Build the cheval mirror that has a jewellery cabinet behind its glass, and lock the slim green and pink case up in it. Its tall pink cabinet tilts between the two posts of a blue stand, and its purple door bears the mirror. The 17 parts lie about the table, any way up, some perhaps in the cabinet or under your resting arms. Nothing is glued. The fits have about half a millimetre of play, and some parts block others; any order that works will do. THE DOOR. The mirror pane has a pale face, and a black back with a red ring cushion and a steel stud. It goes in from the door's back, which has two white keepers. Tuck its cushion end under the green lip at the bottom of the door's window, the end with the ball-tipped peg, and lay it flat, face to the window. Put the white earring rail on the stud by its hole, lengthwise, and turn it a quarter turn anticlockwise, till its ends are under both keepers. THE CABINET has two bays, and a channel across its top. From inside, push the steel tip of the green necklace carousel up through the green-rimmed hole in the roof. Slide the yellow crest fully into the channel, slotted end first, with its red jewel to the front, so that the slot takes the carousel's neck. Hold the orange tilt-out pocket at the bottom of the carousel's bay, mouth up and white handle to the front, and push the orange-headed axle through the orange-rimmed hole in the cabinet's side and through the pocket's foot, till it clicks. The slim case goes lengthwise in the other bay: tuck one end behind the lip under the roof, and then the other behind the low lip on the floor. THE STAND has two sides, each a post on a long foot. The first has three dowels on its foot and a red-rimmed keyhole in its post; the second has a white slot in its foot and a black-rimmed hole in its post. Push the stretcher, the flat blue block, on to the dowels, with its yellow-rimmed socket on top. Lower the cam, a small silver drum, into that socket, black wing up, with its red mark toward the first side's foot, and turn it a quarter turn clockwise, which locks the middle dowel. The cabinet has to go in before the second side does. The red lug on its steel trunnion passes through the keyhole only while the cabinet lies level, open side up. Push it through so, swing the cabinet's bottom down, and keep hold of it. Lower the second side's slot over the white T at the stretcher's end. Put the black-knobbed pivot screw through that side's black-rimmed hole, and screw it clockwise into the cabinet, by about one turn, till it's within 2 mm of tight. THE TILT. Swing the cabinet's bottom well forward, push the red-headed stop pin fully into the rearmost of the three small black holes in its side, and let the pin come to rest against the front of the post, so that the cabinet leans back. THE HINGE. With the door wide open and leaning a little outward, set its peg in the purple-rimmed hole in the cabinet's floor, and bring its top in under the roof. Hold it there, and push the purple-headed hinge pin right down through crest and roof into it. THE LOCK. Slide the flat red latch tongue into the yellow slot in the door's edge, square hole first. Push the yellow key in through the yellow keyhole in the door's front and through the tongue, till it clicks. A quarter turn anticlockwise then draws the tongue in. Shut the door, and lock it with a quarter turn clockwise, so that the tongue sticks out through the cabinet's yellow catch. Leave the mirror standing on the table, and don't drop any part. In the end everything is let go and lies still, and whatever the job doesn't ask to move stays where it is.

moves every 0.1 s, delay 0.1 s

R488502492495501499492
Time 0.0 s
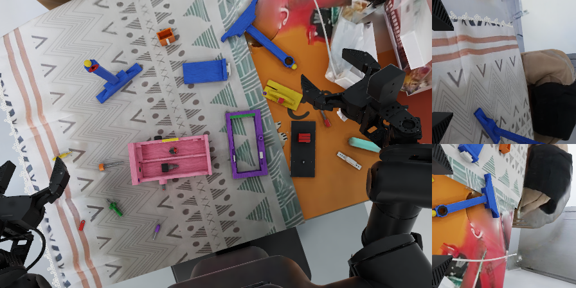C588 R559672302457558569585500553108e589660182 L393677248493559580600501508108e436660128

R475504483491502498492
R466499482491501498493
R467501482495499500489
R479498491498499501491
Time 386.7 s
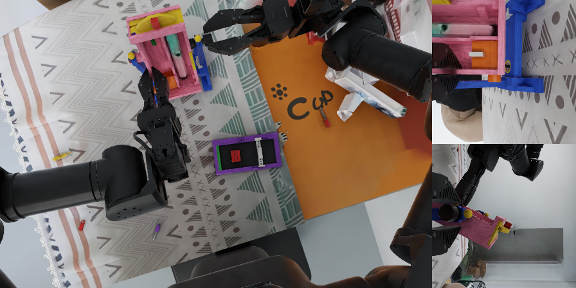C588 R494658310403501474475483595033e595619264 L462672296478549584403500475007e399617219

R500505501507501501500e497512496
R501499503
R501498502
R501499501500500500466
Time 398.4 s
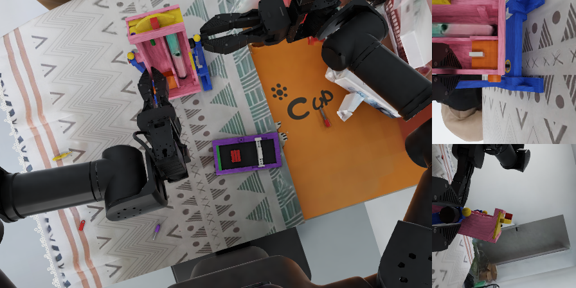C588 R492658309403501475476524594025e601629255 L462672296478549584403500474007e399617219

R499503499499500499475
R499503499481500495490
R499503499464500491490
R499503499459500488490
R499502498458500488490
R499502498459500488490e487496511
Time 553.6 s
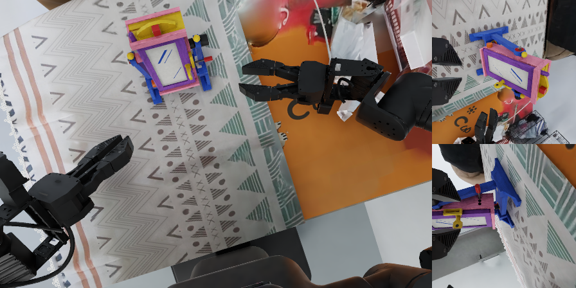C588 R513668291406530514475465409041e628601238 L456642254544569558588453489018e377598146

R486478502494508487496
R486481501494507487500
R486482501494507486491
R485483501494506486493
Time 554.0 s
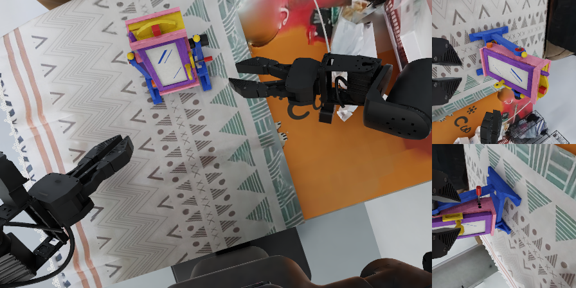C588 R509664291417551521456462419037e628597237 L456642254544569558588453489018e377598146

R483484500495506487489
R484486501495506487492
R485488499494506486495
R485488502494507486500
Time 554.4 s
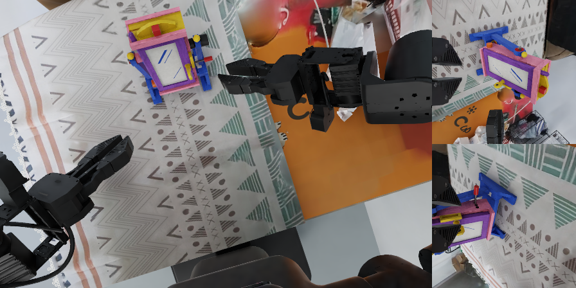C588 R503660291432570523440465428027e621594248 L456642254544569558588453489018e377598146

R485489502494507486500
R486491502493507486500
R485492502493507486500
R486494502493507486500e463495529
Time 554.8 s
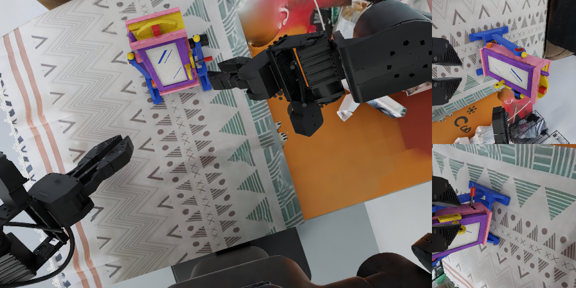C588 R498657291452585521425472440027e608591261 L456642254544569558588453489018e377598146

R486495501493507486500e462496526
R485496501493507487500
R485496501493507486500
R487497501493508486500
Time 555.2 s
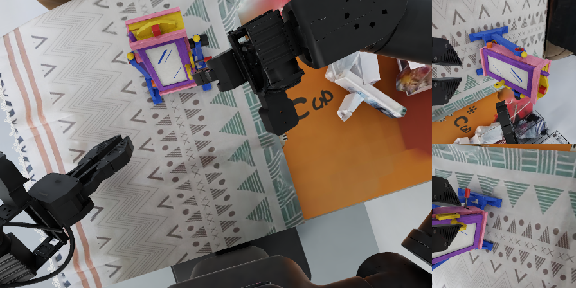C588 R494656291473595514414483452027e592588270 L456642254544569558588453489018e377598146

R486498501493508486500
R487500502493508485500
R487501502494507486500
R489502501495506489500
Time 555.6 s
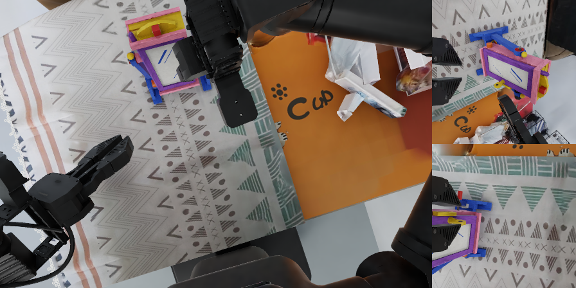C588 R489656291495600506407497463027e576584276 L456642254544569558588453489018e377598146

R492502501496505491500
R494503501496504493500
R494503501496504494500
R495504501497504493500e476489499
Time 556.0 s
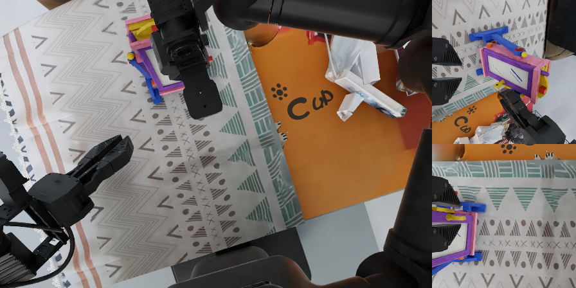C588 R486656291506600499405505469027e564583277 L456642254544569558588453489018e377598146

R495504500497504493500e475486498
R497501503499503494500
R499501503499501497500
hold
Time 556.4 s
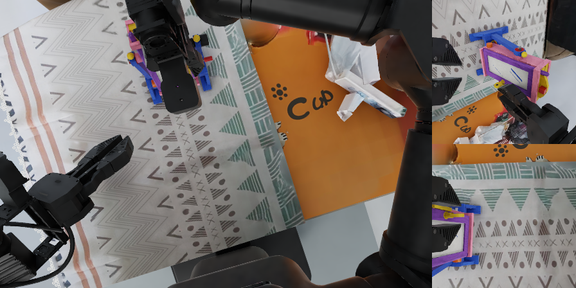C588 R484658291513599496404511473027e557581276 L456642254544569558588453489018e377598146

hold
hold
hold
R502510499
R503517499
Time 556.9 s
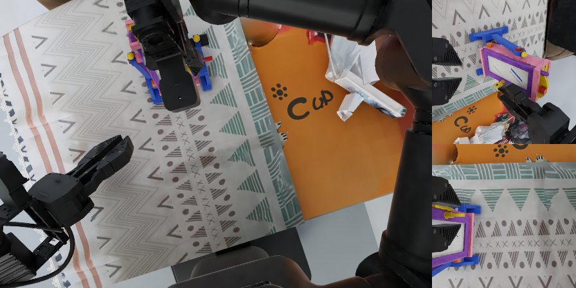C588 R484659291513599496405511472027e556581277 L456642254544569558588453489018e377598146

R505520498
R503511500e498495499
R503509500500500499495e497493499
R503507502501500499495
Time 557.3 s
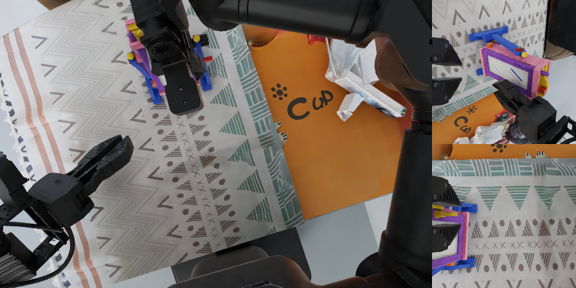C588 R485664290513599495405511472025e556582277 L456642254544569558588453489018e377598146

R502509500
R501508500
R502507500
R502507500
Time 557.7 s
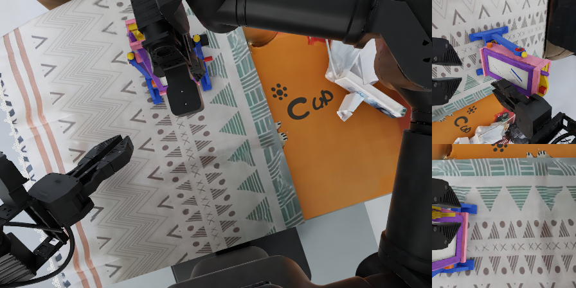C588 R485667290514599495405512472022e556582277 L456642254544569558588453489018e377598146

R502507500
R502507501e498498500
R502504501e498497499
hold
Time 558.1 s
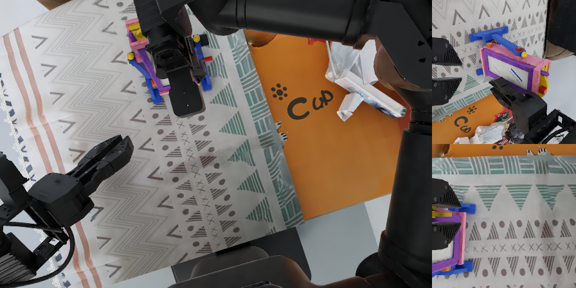C588 R486670290514599495405512473022e555582277 L456642254544569558588453489018e377598146

R499499500500500500478
R499500500500500500478
R500500500500500500486
R500500501500500500494
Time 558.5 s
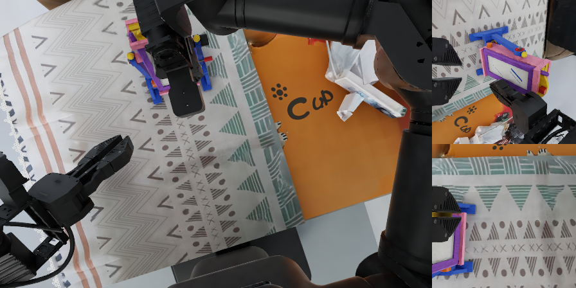C588 R486670290514599495405512473006e555582277 L456642254544569558588453489018e377598146

R500500501500500500494
R500500501501500500494
hold
hold
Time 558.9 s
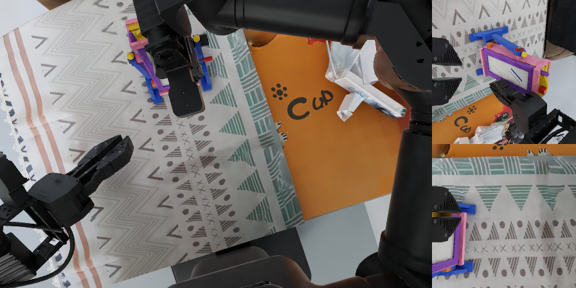C588 R486670290514599495405512472006e556582277 L456642254544569558588453489018e377598146

hold
hold
R500500501500501506494
R499501502501501512494
R499500502499504516494
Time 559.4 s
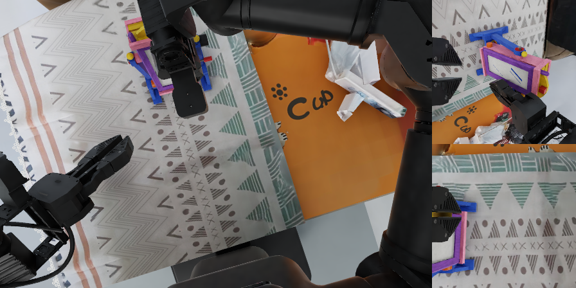C588 R485670290505600496404504473006e561582277 L456642254544569558588453489018e377598146

R499500502496506517494
R499499502495506517495
R499499502496506517494
R499499501496507518495
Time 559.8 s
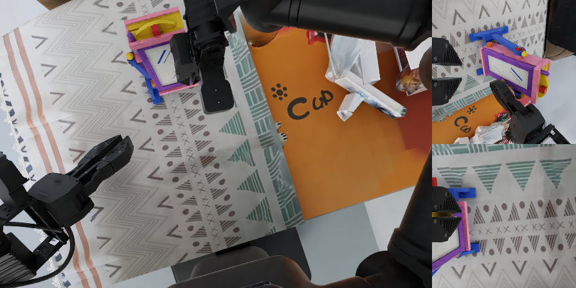C588 R484670290480598491404479480006e575585276 L456642254544569558588453489018e377598146

R499499501495507518494e536520492
R499499502495506517495e533522491
R499499501495506517494
R499498502495507518494
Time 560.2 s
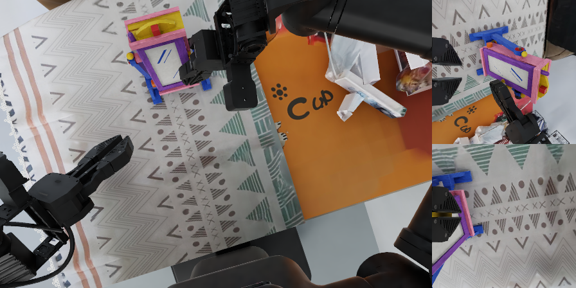C588 R483670290455588487412454491006e589592272 L456642254544569558588453489018e377598146

R499498502495507518495
R500498502495507517495
R500498502495506517494
R500498502496506517494
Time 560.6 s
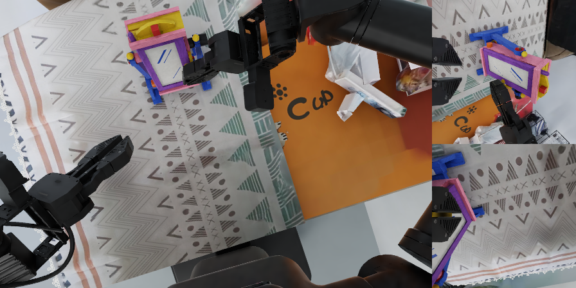C588 R482669290433572486427432502006e598598268 L456642254544569558588453489018e377598146

R500499502495507517494
R500499502495507517494
R500499502495506517494
R501499502495506517494
